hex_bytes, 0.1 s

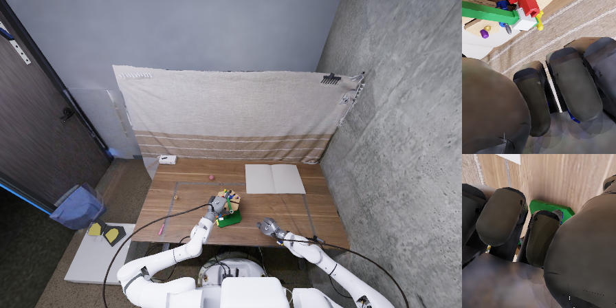R 230 1160 438, 9 92 38, 71 21 -67, 55, tips -19 -134 239, -17 -196 239, 4 -138 136, 28 -137 128, 36 -151 114. L -12 1053 540, 22 90 39, -5 -39 92, 91, tips -68 119 222, -69 223 220, -24 140 124, -1 144 121, 16 150 113. Camera 1317, 1 74 67, 100 -1 0

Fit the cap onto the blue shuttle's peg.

8128908457B48388666238008008008008008008008008008008008008008008007FF8037FD80080080003E800800800800800800800800800800800800800800800
